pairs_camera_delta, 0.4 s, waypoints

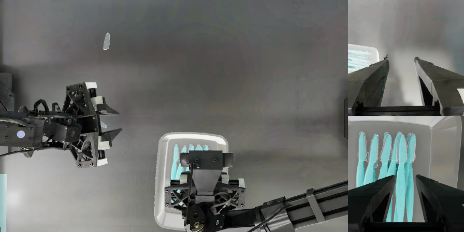R 62 120 792, 5 -36 93, 100 0 -6, 18. L -121 13 766, 42 -4 91, -14 -99 2, 27. Camera 870, -2 -1 -100

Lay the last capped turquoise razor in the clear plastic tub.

R: position x=-7 y=+62 z=-93 rotation rx=-0.9 ry=-1.7 rz=-0.1 grip=-1 | L: position x=+0 y=+0 z=+0 rotation rx=+0.0 ry=+0.1 rz=+0.0 grip=+1
